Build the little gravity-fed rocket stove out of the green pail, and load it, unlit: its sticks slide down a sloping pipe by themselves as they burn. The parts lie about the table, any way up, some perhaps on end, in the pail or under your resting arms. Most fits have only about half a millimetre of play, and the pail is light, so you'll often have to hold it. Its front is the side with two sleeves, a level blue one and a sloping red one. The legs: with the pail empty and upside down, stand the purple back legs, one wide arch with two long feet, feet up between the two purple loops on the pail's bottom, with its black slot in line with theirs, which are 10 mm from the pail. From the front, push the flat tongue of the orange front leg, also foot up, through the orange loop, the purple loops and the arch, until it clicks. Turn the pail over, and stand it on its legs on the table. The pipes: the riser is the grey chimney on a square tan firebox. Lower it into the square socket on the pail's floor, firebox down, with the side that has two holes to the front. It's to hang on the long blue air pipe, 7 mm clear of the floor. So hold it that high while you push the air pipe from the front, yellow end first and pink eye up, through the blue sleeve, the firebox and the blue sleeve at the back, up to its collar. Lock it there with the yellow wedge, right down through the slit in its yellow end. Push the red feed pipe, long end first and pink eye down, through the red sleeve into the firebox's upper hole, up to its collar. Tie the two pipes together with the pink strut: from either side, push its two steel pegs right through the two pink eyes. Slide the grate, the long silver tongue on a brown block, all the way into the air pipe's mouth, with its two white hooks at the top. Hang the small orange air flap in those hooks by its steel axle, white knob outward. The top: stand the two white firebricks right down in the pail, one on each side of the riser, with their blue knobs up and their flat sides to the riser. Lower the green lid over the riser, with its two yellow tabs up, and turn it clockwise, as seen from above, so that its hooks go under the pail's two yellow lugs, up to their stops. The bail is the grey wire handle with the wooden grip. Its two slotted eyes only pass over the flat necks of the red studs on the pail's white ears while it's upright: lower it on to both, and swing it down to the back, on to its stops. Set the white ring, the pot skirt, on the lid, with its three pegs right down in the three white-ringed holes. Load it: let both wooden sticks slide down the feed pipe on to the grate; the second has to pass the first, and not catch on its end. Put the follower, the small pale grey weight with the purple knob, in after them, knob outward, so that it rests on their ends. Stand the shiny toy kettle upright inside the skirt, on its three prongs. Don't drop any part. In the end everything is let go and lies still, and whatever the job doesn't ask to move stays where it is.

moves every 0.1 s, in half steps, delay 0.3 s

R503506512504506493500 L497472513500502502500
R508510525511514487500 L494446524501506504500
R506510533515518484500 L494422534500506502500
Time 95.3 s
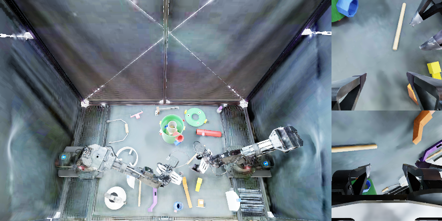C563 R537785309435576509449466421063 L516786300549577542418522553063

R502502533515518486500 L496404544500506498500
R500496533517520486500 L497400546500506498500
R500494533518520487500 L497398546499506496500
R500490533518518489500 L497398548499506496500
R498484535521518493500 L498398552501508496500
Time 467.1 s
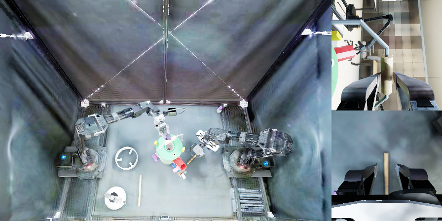C563 R562795337500600499569499428035 L505722323552498415501600499017

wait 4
L502510501
L502518501
L500524502
L500522500
L500520500
L500518502
L500518502
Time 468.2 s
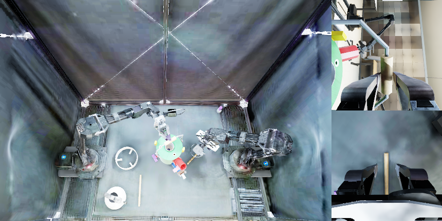C563 R562795337500600499569499428035 L505725323552498415501600498017

L500520502
L500522502
L500514500
L500508500
hold
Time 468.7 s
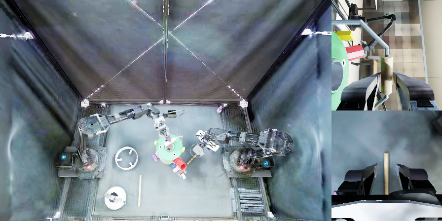C563 R562795337500600499569499428035 L505729323552498415501600498017

hold
L491502515500500500508
L482502527
L476506537
L473510542502500501508
L475512541502500501514
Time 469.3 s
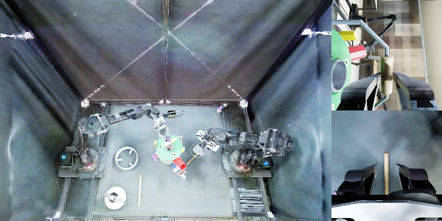C563 R562795337500600499569499428035 L505730324552498415501600498017

L476514537500500502507
L479518532
L480518528
L481522525
L481524525
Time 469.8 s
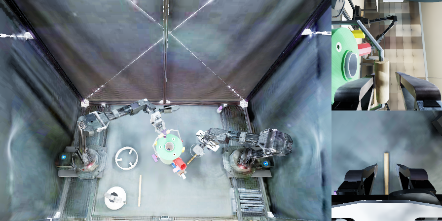C563 R562795337500600499569499428035 L500732332553498415501600499026

L483528525
L485528522
L485532522
L484534520
L485536522
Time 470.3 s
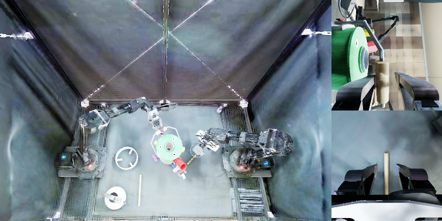C563 R562795337500600499569499428035 L496738339553498415501600499024

L484538520
L486544520
L486542518
L489542513
L490540511
